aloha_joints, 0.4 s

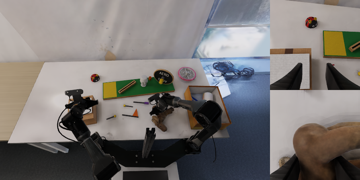R joints 43 95 -48 -3 40 13, 224 -110 51, 13 4 -99, 52 -85 3, 45. L joints 38 35 -45 -29 62 35, 194 333 283, 76 10 -64, 13 -99 1, 34. Camera -196 46 966, 55 1 -84, 0 -100 -1
[0.655, 0.608, -0.783, -0.503, 1.076, 0.603, 0.34, 0.750, 1.657, -0.833, -0.052, 0.701, 0.228, 0.46]

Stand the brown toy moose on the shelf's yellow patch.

[0.403, 0.741, -0.842, -0.608, 1.150, 0.376, 0.76, 0.700, 1.625, -1.100, 0.104, 0.944, 0.209, 0.00]
